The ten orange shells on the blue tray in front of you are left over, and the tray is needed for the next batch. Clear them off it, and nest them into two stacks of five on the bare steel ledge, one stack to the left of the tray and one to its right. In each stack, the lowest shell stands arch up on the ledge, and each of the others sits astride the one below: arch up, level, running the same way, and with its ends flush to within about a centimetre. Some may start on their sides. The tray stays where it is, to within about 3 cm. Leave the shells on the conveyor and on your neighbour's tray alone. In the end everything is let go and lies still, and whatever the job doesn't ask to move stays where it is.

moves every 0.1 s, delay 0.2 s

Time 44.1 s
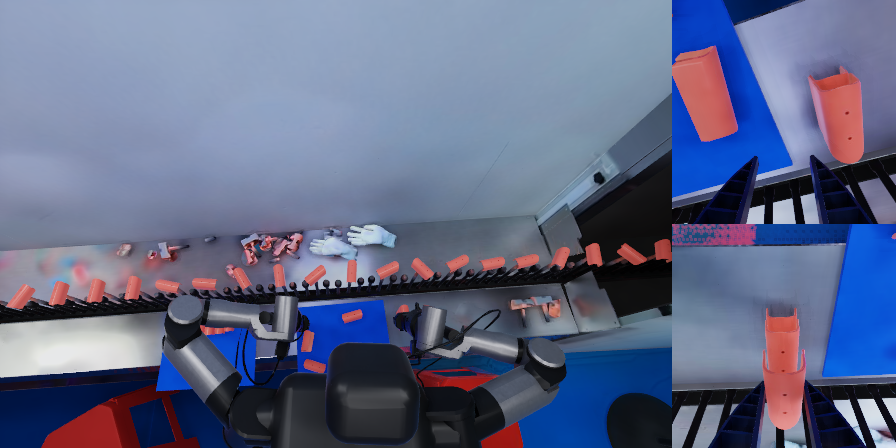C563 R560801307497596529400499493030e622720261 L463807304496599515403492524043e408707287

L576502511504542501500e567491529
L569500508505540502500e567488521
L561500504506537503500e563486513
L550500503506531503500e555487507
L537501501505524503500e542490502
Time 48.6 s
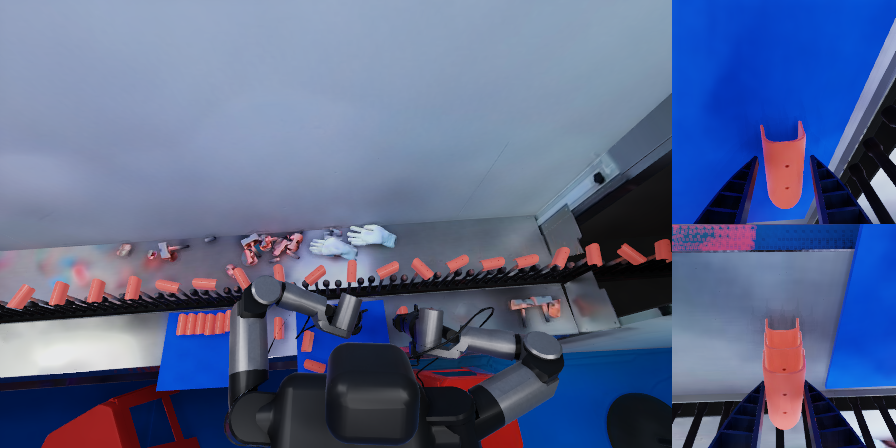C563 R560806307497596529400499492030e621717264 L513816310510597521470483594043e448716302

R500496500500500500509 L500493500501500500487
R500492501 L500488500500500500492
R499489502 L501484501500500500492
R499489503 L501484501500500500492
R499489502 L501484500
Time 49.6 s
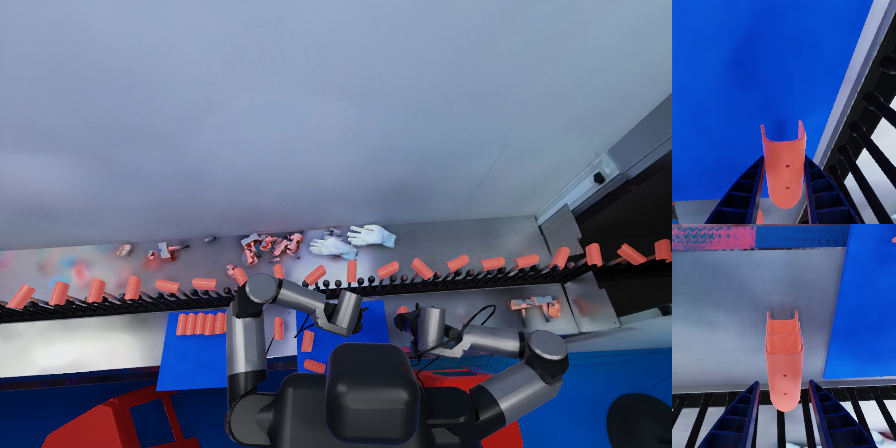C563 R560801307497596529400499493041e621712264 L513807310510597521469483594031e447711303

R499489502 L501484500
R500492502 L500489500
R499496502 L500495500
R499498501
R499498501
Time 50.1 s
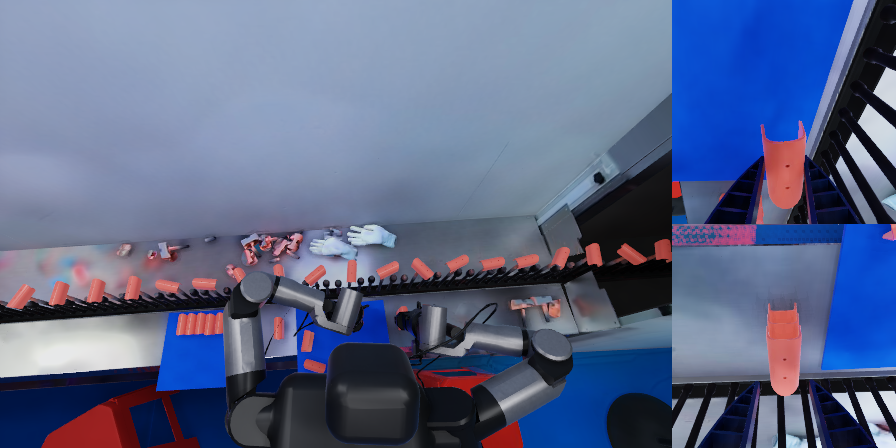C563 R560797307497596529400499493041e622709265 L513801310510597521469483594031e445707303

R499499501
R499499501
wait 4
L495500500500498501490e498500500
L482501498499491501490e490499499
L466502495497483502490e480497497
L451503491495477504490e471497495
L442502487494472504490e466496493
L439501483495470504490e463496490
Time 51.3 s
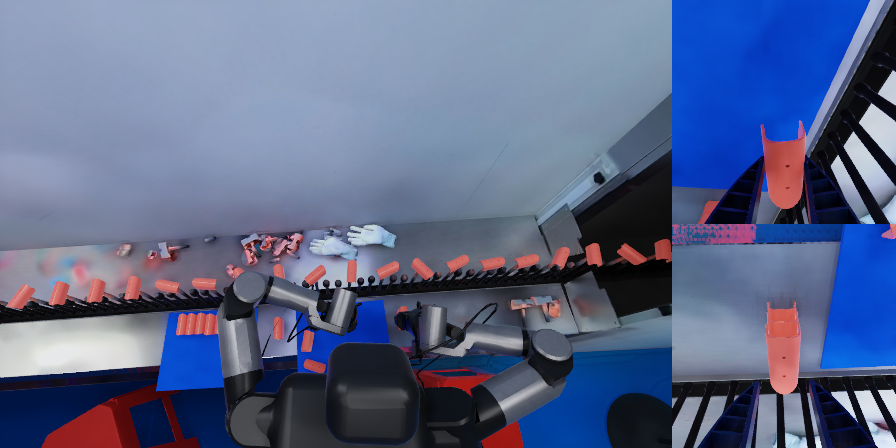C563 R560797307497596529400499493041e622709265 L504800309504598520454484587031e440705302

L441500480496471505490e465496489
L450500478496475505490e470497489
L461500482497481504490e477497490
L475500488498488502490e485498493
L489501494499495501490e493499497
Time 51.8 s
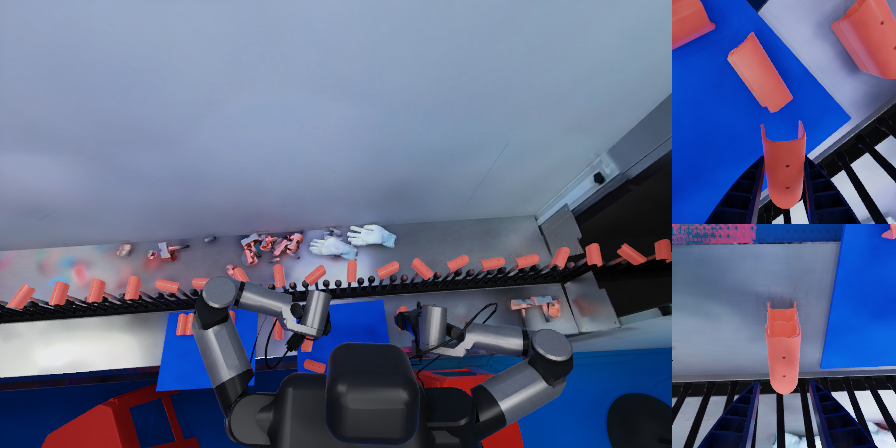C563 R560797307497596529400499493041e622709265 L476800301489599511419485557031e424703298

L497501497
L499501498
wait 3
L494501500500495499490e492503496
L477502501503482498490e473508485
L456502503507468497490e453511470
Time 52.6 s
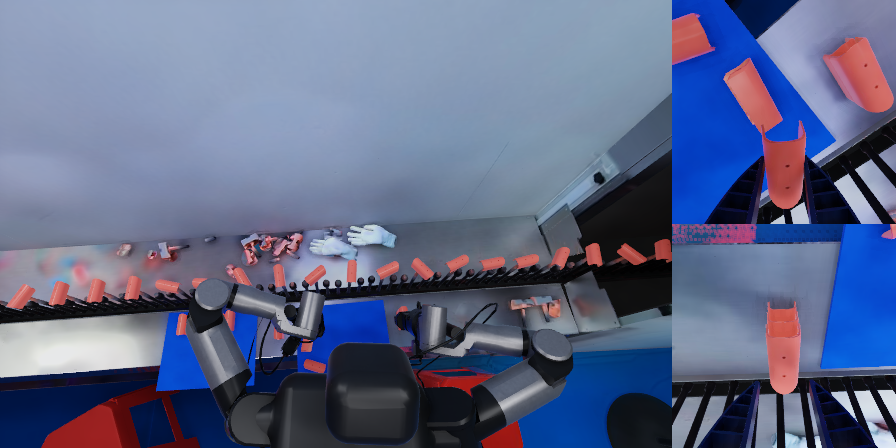C563 R560797307497596529400499493041e622709265 L471799299487599509415485550031e419703295

L441501500508462498490e445509458
L439499497509464500490e452504456
L456498496507476501490e469500468
L481499497502491500490e487499485
L496500500
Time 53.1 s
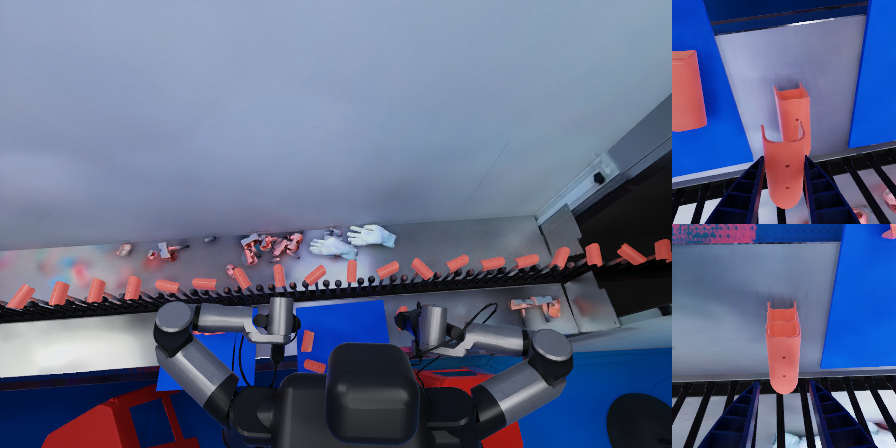C563 R560797307497596529400499493041e622709265 L448799300483598514401484496031e400706281

hold
hold
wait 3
R498500500500498500500e499501502
R493501498500494499500e497502504
R485503494499489499500e495503508
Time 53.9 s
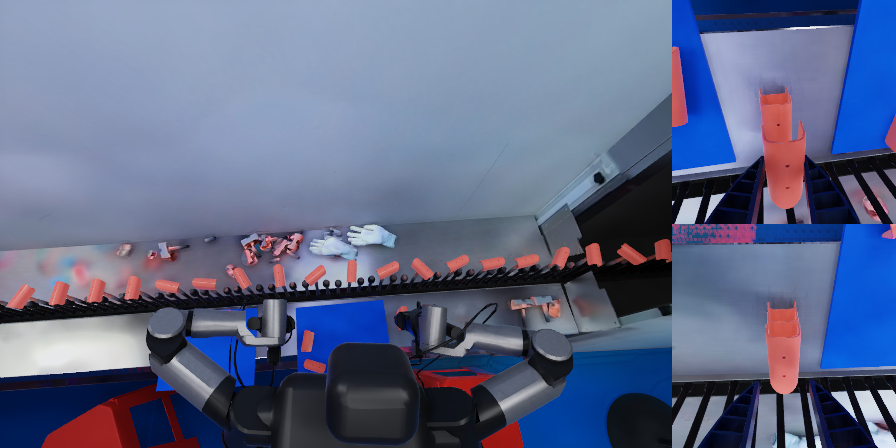C563 R560797307497596529400499492041e621709265 L445799299483598514402484491031e397706277

R478505490497484499500e493503512
R474506488497479499500e490503515
R470506486497475498500e488502517
R468507482497471498500e485502520
R467506480498467498500e483501521
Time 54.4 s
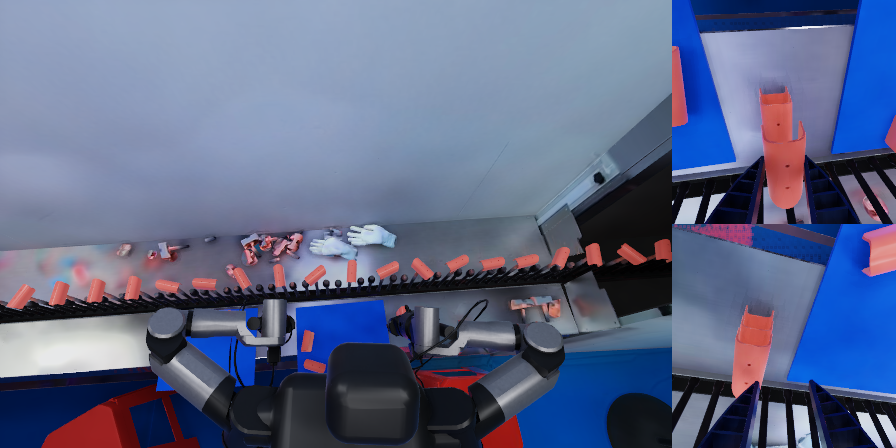C563 R550799303491597525407501464041e618710270 L445799299483598514402484491031e397706277

R470507477498465496500e481499522
R471507474498463496500e478498524
R475507473498462496500e476496524
R481508474499462495500e475494523
R486508474500462494500e473492522
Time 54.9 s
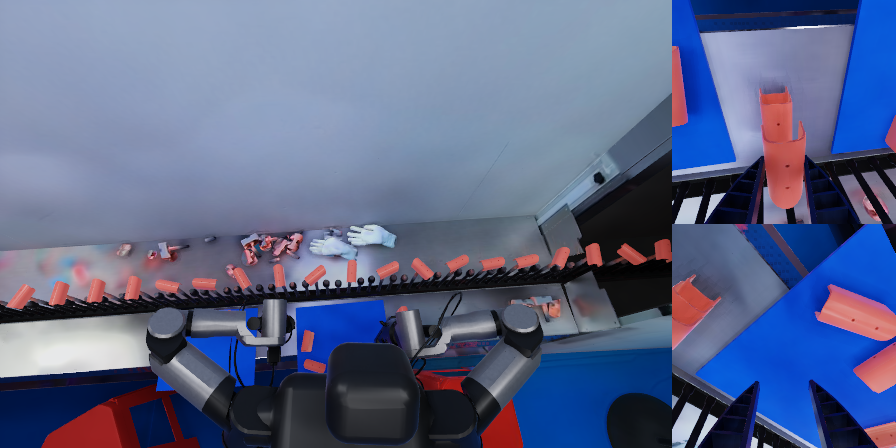C563 R536802293485598514441503420041e610710280 L445799299483598514402484491031e397706277

R491508475500463494500e473491521
R496507476499465494500e473489518
R501507479499467493500e474489516
R505507484500469493500e475489514
R507506487500473494500e478489511
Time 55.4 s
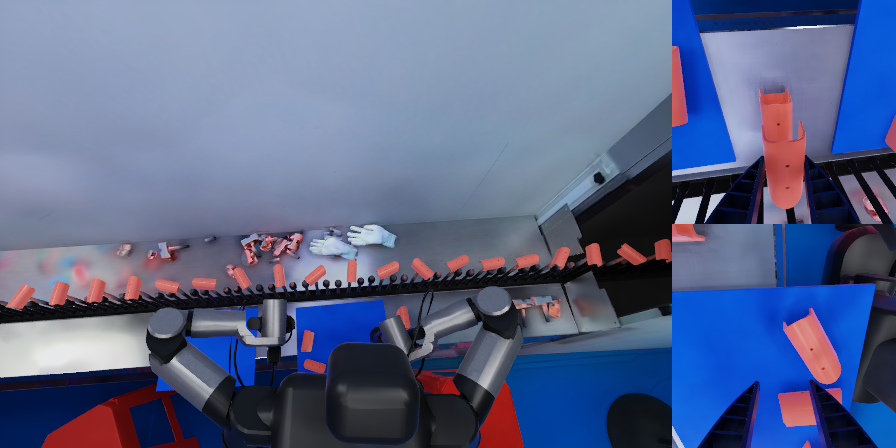C563 R529806279490599503512504401041e596706291 L445799299483598514402484491031e397706277

R509505490499477495500e481489508
R508504492499482495500e485491506
R507503496500488496500e488494505
R505502497500492498500e493496503
R503501499500497499500e497498501
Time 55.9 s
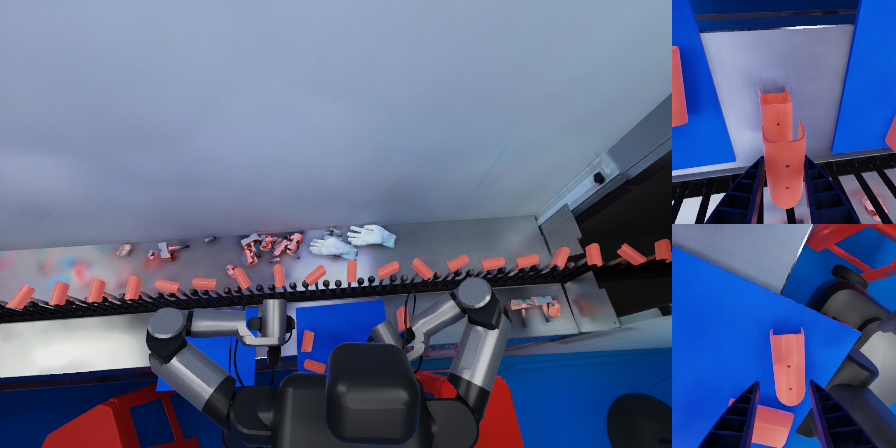C563 R532808273498600500552501415041e587701296 L445799299483598514402484491031e397706277

hold
hold
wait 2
R500503500 L500502500
R500506500 L500505500
R501507499e510519496 L500506500
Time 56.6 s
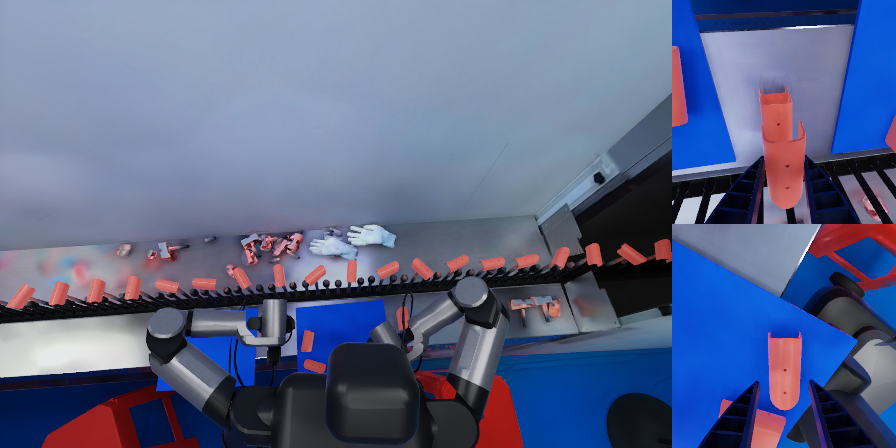C563 R533809273500600500556500417041e586701296 L445799299483598514402484491031e397706278

R501507499e513523495 L501506498
R499506498 L501506498e505494506
R499505500 L501505498e505492506
R500504500500501500500e509515495 L499503501
R500504500e510518494 L500503501
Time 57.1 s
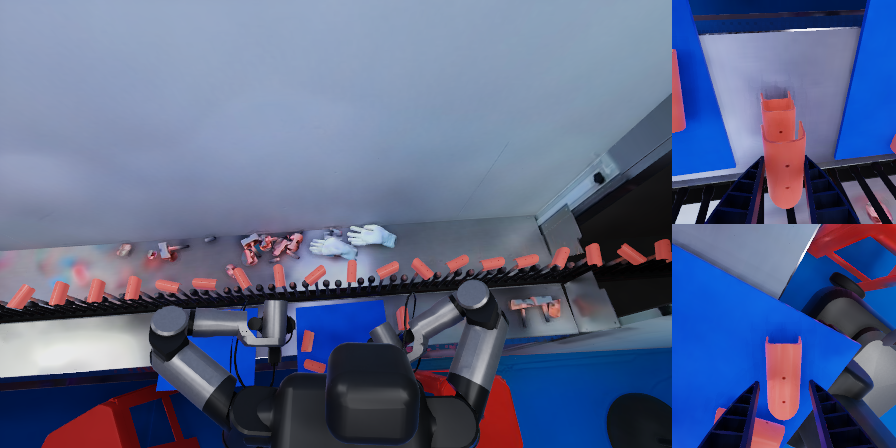C563 R534812272500600500556500417041e588707295 L445802299483598514402484491031e398706278

R499504499 L500504500
R500504500 L501504499
R500503501 L501504498e504495505
R500504500e505510496 L501504498e504494505
R500504499e506512495 L499502500
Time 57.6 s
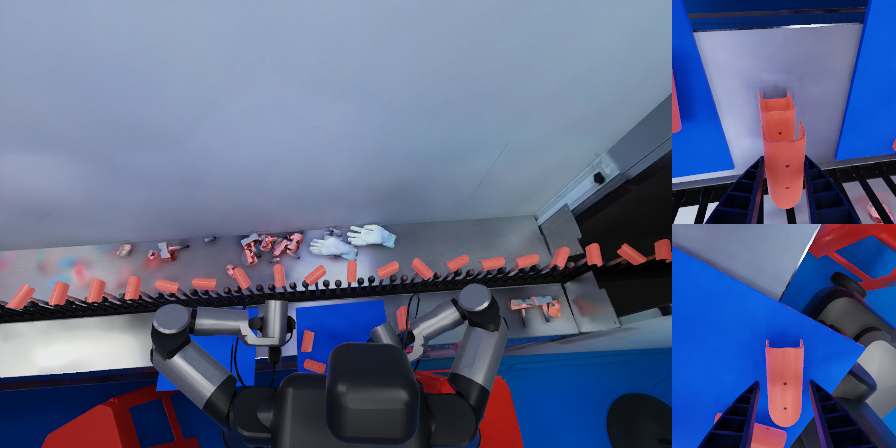C563 R533813273500600500555500417041e590712293 L445804299483598514402484491031e399705279

R500504499 L500503500
R500503500 L500503500
R500503501500501500500 L501504499
R500504500 L500504499
R500503500 L500503499
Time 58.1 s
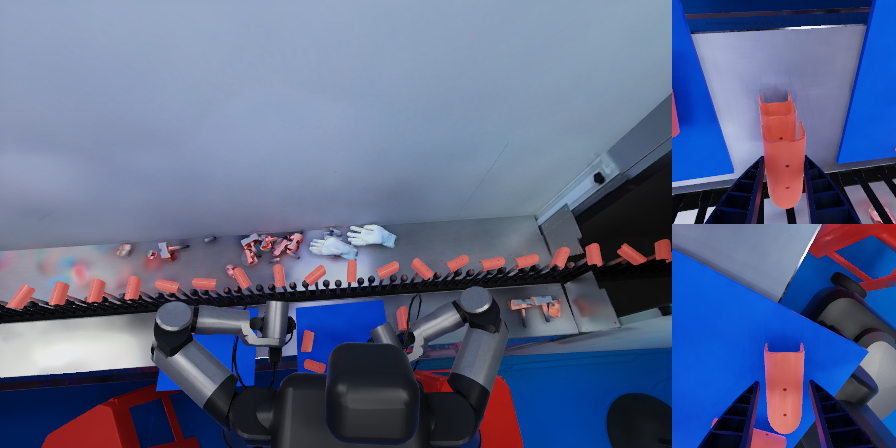C563 R534815272500600500555500417041e592716292 L445805300483597514402484491031e400705280

R500502499 L500502499
Re503504498
Re503504498
hold
hold
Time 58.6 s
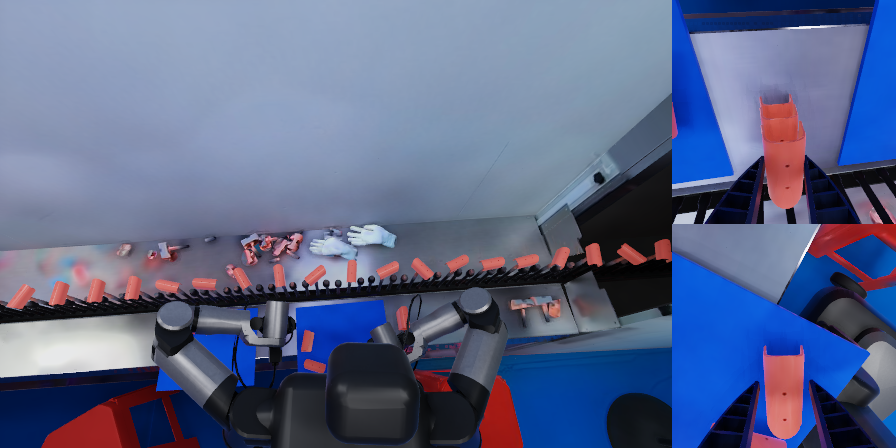C563 R534816272500600500555500416041e592717292 L445806300483597514402484491031e400705281

hold
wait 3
R500500500500500500480 L500499499500500500514
R500499500500500500480 L500499500500500500512
R500495500500500500488 L500493500500500500508
R500492500500500500492 L500487500
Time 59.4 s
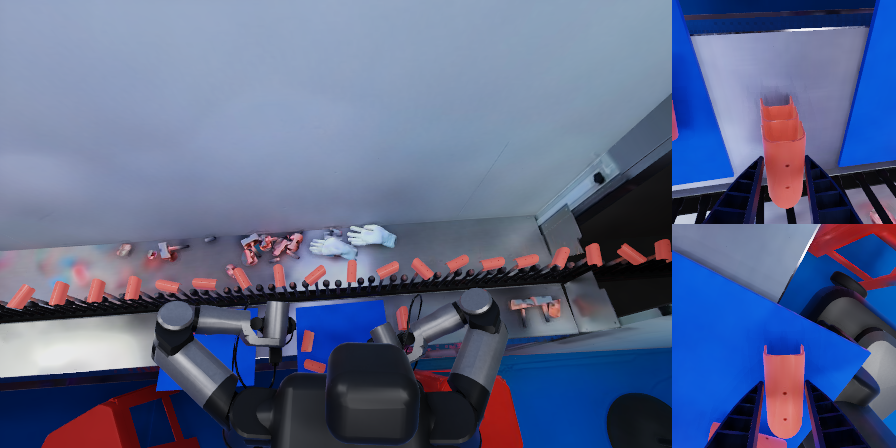C563 R533816272500600500555500416032e592717292 L445806299483598514402484491037e400705281

R500490500500500500492 L500484501
R500490500500500500492 L500484502
R500490501 L500484502
R500492501 L500486502e500485498
R500495500 L500492501e501489500
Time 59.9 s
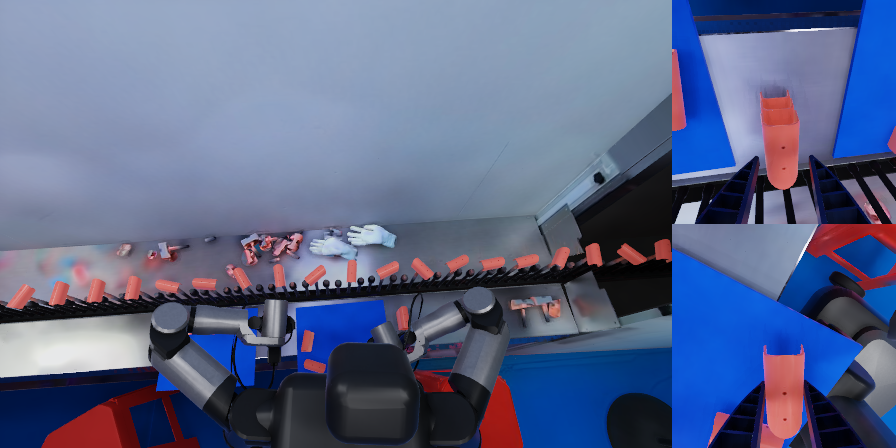C563 R534812272500600500555500416030e593715292 L445800299483598513402484491041e399702280

R500498500 L500497501
L500499500
hold
R499499501500503500490e501500500
R500498505500508500490e503500498
R501497511501516500490e507501496
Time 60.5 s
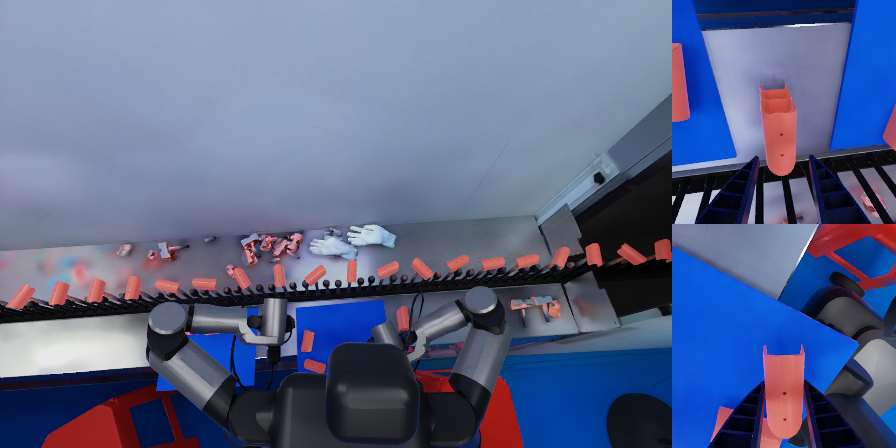C563 R534811272500600500555500416030e593714292 L445798299483598514402484491041e400699279

R502495517501523500490e510502494
R503494520500529501490e513502492
R505492525501534501490e515501490
R509490528501538500490e516502489
R512489529500541500490e517501488
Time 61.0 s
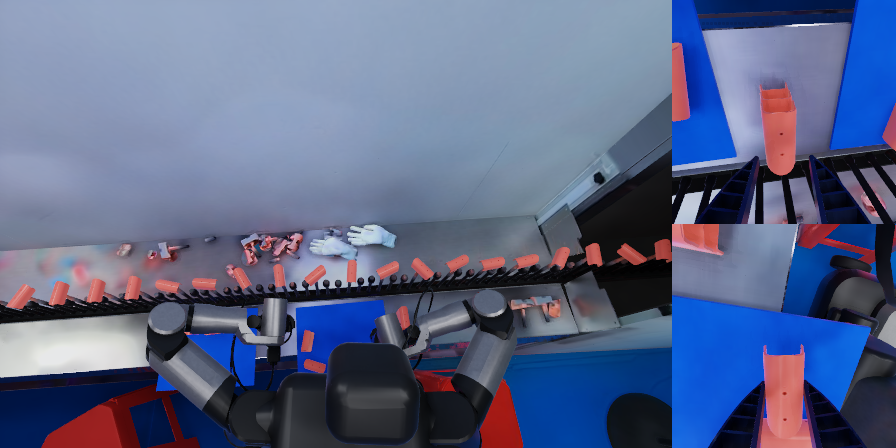C563 R535808280500600501520501402030e598714289 L445798299483598514402484491041e400698279

R516488530500544501490e519500486
R519487530500545501490e519499485
R522486528500545501490e518499484
R524485526500544501490e517498484
R526485523500542500490e516497485
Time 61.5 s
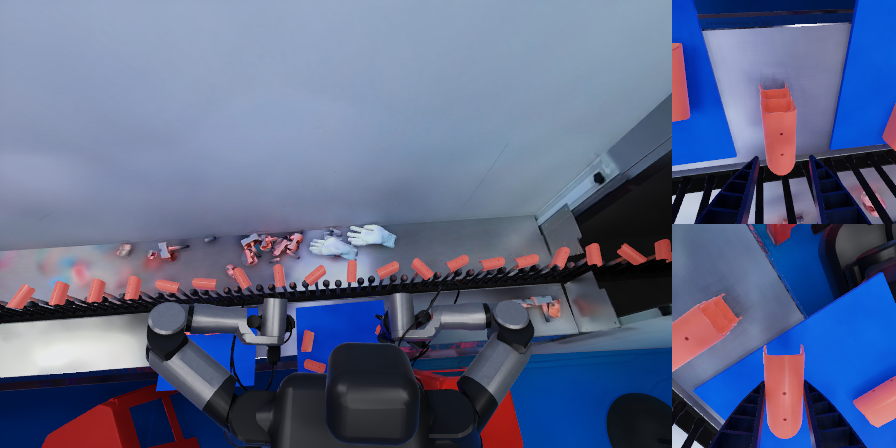C563 R542802294500600501446501416030e606714283 L445798299483598514402484491041e400698279

R526485521500539500490e514497486
R524486518500535501490e513497486
R522488514500530501490e511497487
R519490510499525501490e509497490
R514492507499519501490e506497493
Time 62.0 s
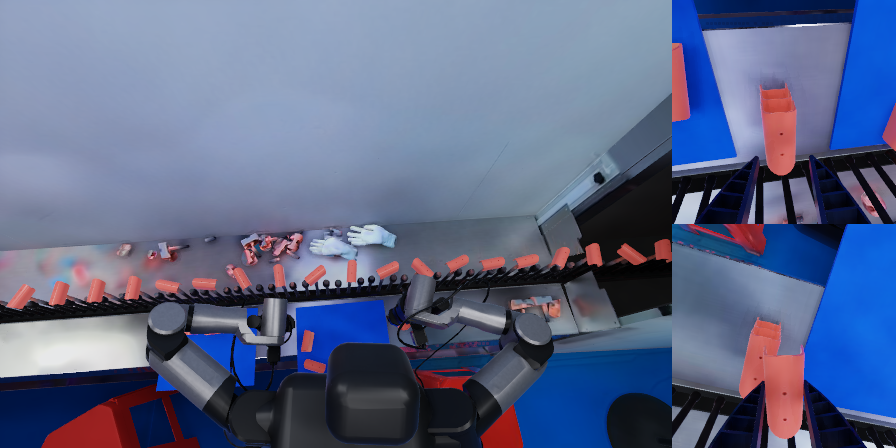C563 R555795305500600501405500470030e613712276 L445798299483598514402484491041e400698279

R509495505500511500490e503499496
R504499501500505500490e501500499
R501500500
hold
hold
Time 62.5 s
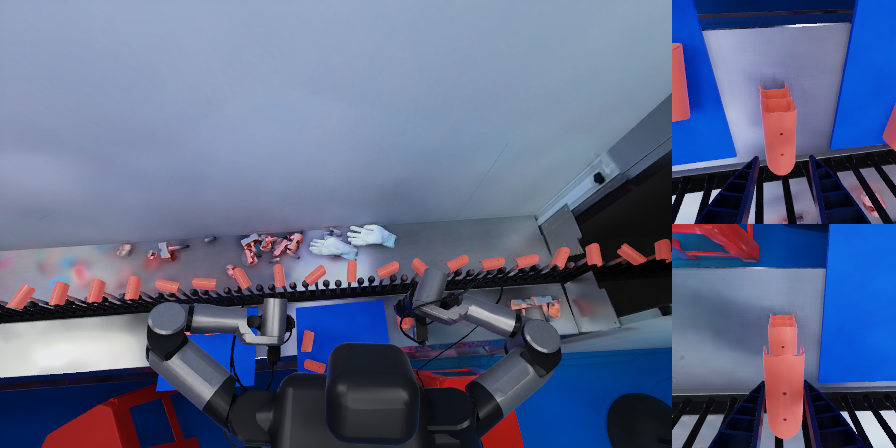C563 R560792308499600501400499491030e616711273 L445798299483598514402484491041e400698279

hold
L501500499500501500500e500500500
L505501498499505500500e502501502
L510503496497511500500e505502506
L516505494496517500500e508503509
L520507491495522500500e511504512
L523508489494526500500e513505513
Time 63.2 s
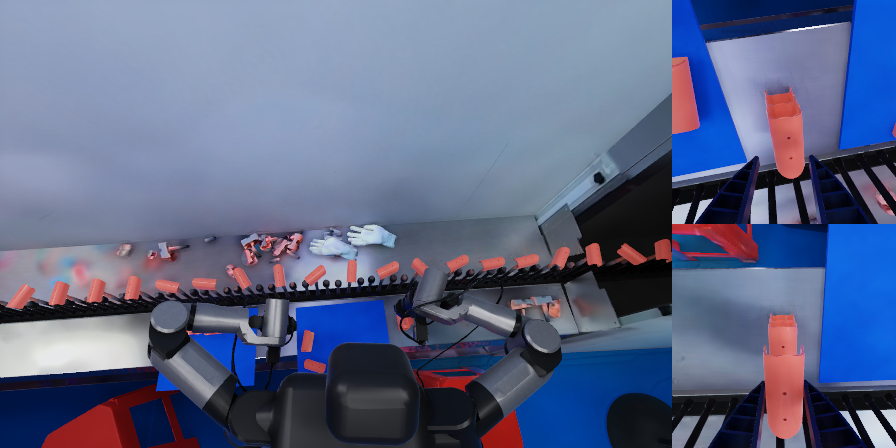C563 R560792308499600501400499492030e616711273 L447798298484598513401484499041e400699280

L525508487494529500500e515506515
L527508484493532499500e517506515
L528508482493534499500e519506516
L527508480493535499500e521506516
L526508478493537499500e522507516
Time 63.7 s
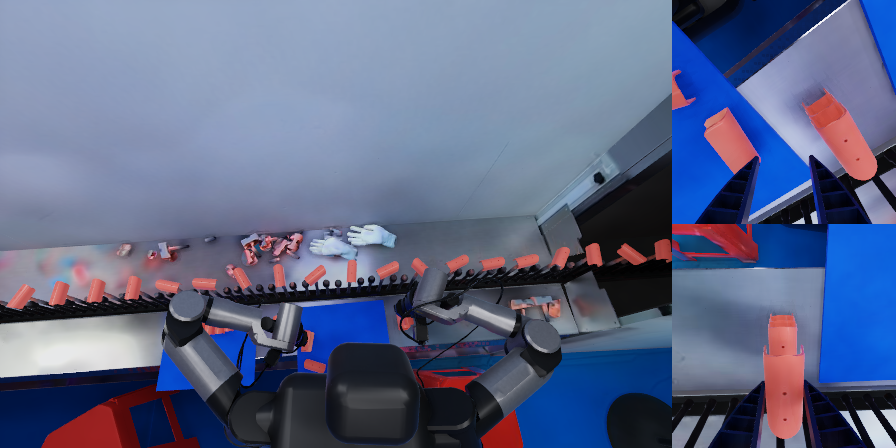C563 R560792308499600501400499492030e616711273 L460802291491599509416488553041e408702288

L525507477494537499500e523507515
L523507476494536499500e524507514
L521506476494535499500e523506513
L518506477495533498500e522505511
L516505478495530498500e521504509
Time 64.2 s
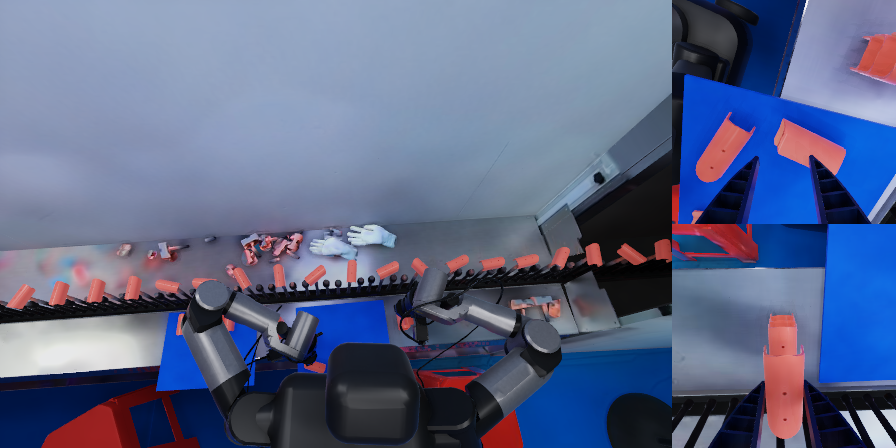C563 R560792308499600501400499492030e616711273 L473806280496600501468498595041e419705295

L513504480496527498500e520504508
L511503482497523498500e517504507
L508503486497519499500e514504505
L506502489498515499500e511503504
L504502494499508499500e507502502
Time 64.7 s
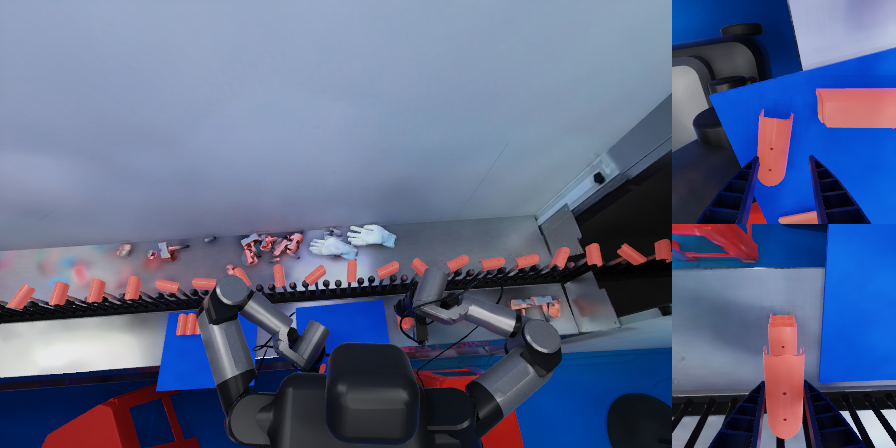C563 R560792308499600501400499492030e616711273 L479808269498600495517505598041e428707299

L502501498500503500500e504501501
hold
hold
hold
hold
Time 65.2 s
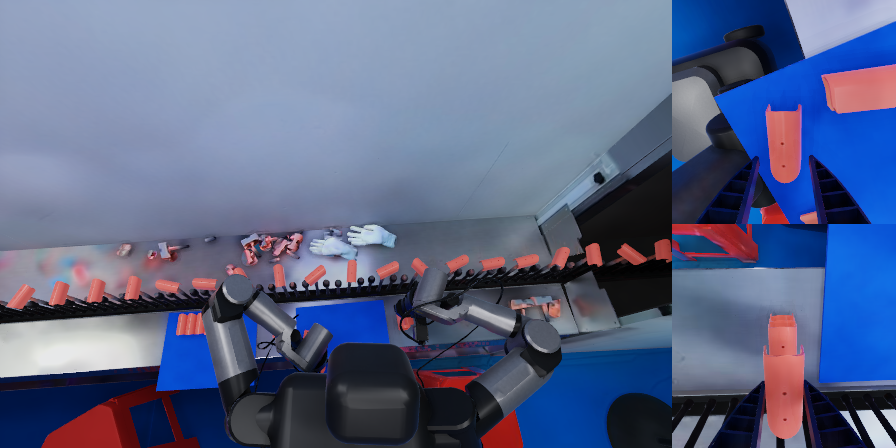C563 R560792308499600501400499492030e616711273 L480809267498600494527507596041e431708300

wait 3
R500504500 L499502500
R500508500 L499503500
R500510499 L498504499e489515496
R500509498e498489504 L498505498e487519495
R500508498e498485505 L499504498
R504505500 L499503499
R502504501 L499504500
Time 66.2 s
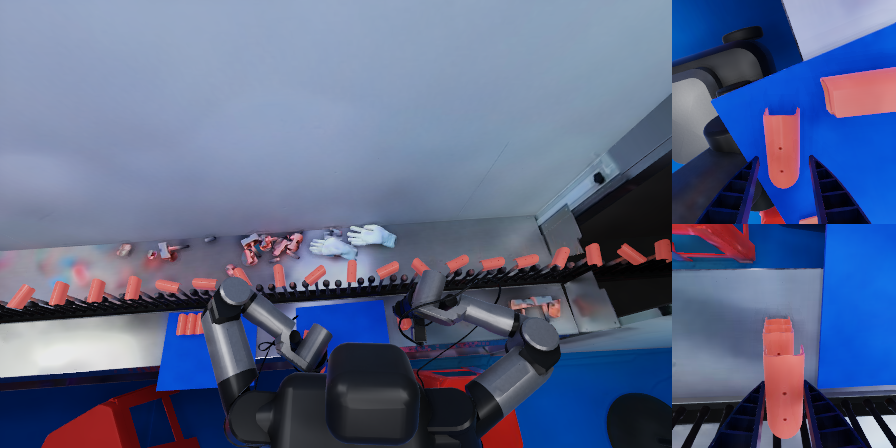C563 R559795307498600500400498493030e616711273 L480810267498600494527506596041e429712299

R501504501 L499505499e492513496
R500504500e498493504 L498505498e492514495
R500504499e497491504 L500505498
R502503500 L499504499
R502503500 L499504499
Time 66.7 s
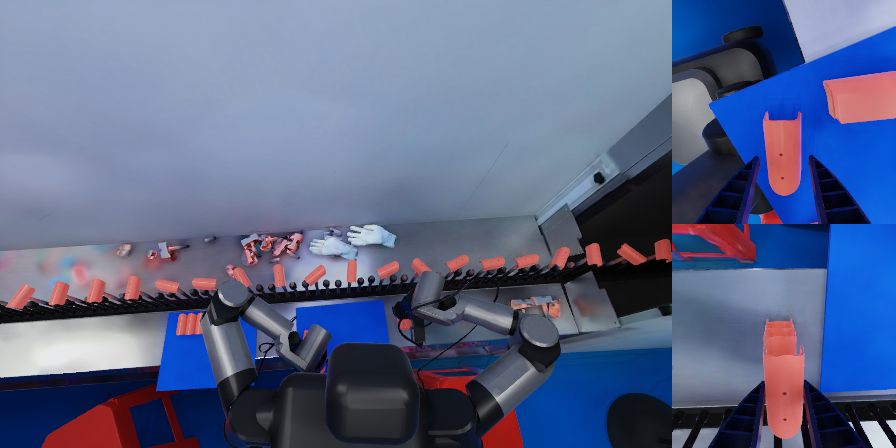C563 R559798307498600500400498492030e615708274 L480812267498600494527506596041e427716298

R501503500 L499504498
R501503500 L500505498
R500504500e497494504 L500505498e496509497
R500504499e497493504 L499504498e495509496
R502503500 L500504498
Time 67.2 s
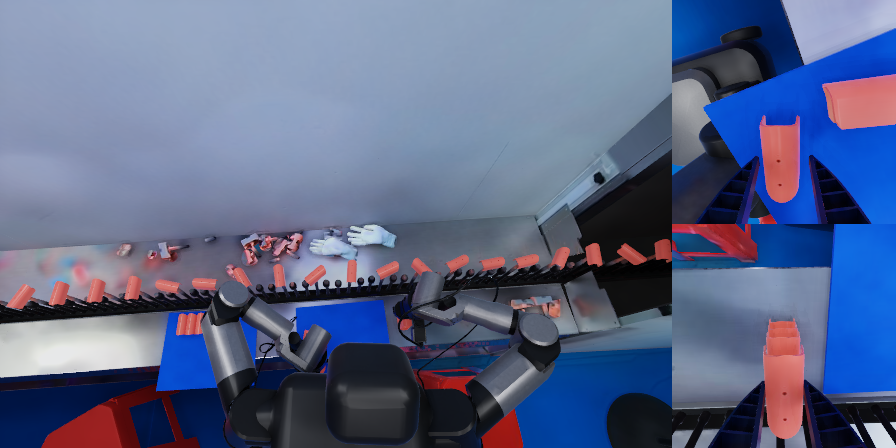C563 R559799308498600501400499493030e615707275 L480814267498600494527506596041e427718298

R501503500 L499504500
R501503500 L499504499
R500503500 L499504498
R500502500 L500503498
L500502498
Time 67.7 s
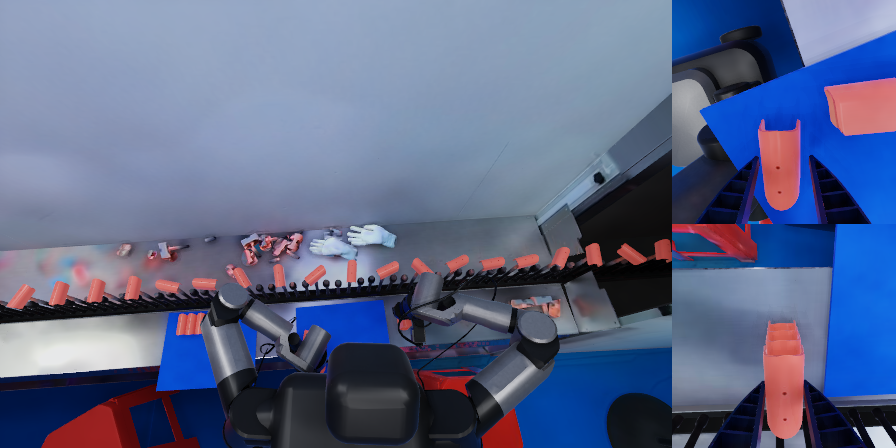C563 R560800308499600501400499493030e614705276 L480815267498600494526506596041e426720297

Re498496502 L500501498
Re498496502 L500501498
hold
hold
hold
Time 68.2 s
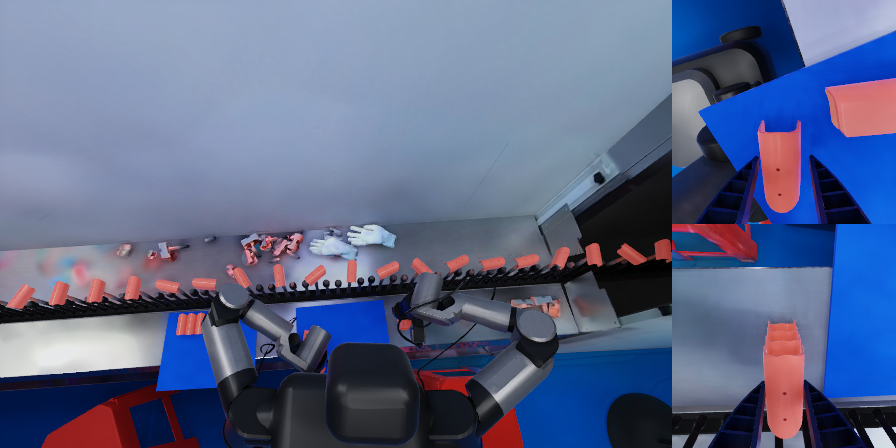C563 R559801308499600501400499492030e614705276 L480816267498600494526506596041e426721297

hold
hold
R501500499500500499520 L500500500500500500481
R500500499500500499520 L500499500500500500481
R500495497500499500515 L500494500500500500488
R499489494 L500490500500500500492
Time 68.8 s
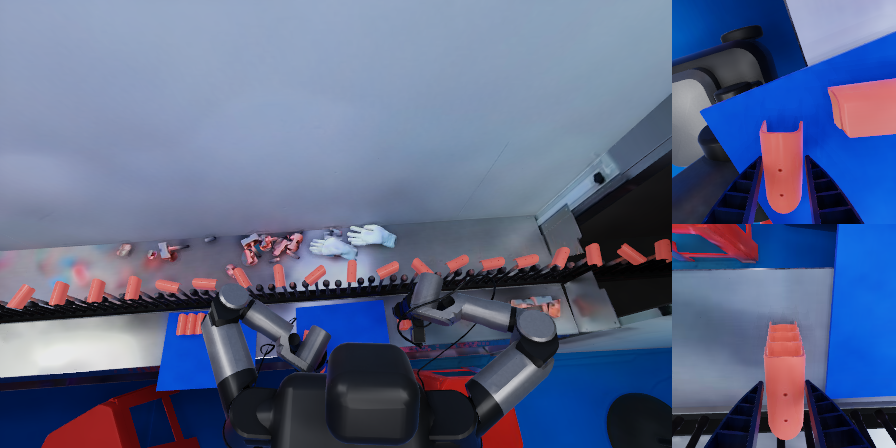C563 R560801307499600500400499493041e614704276 L480816267498600494527506596033e426721297

R500486493 L499487502500500500492
R500486494 L499487502500500500492
R500491497 L500491502
R500491497 L500491501
R500489494e501486497 L499489501
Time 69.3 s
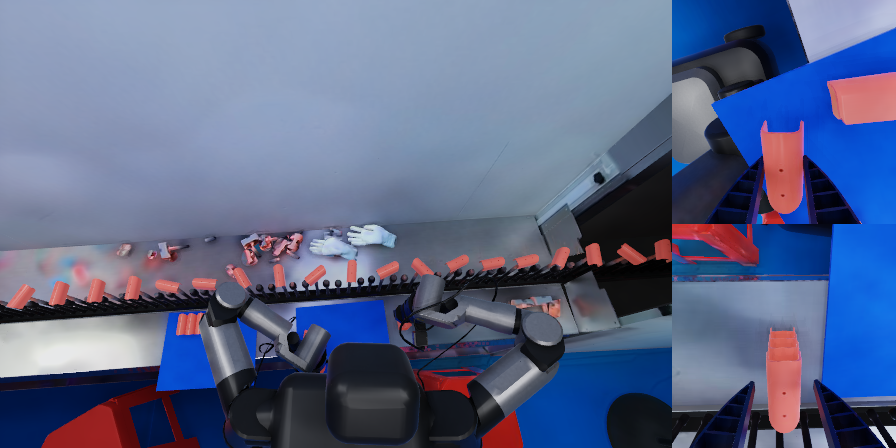C563 R560796304499600500400499492049e615701274 L480812266498600493527507596031e425718297

R501487493e502484496 L500487502
R502486494 L500487502
R501491496 L500491502
R500496499 L499496502e502491502
L499499501e502493502
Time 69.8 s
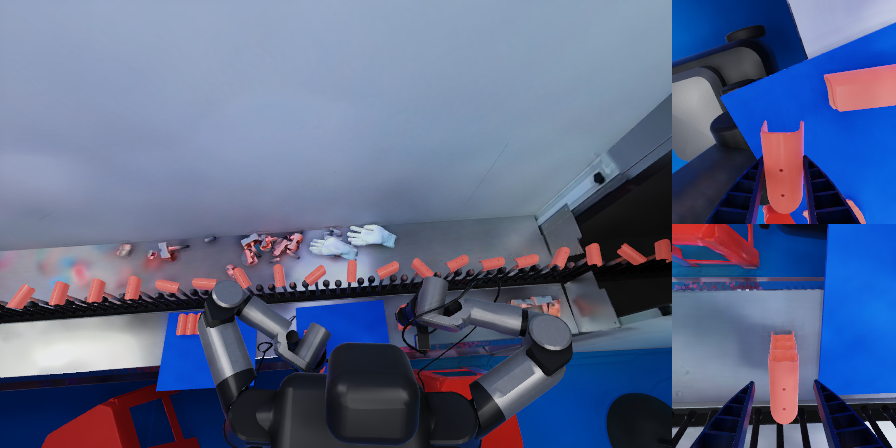C563 R560791301499600500400499492049e616697273 L480807266498600493527507596031e425714298

hold
hold
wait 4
L500499502500496500490e496500498
L499498508499485499490e487500494
L497496516499471498490e474501487
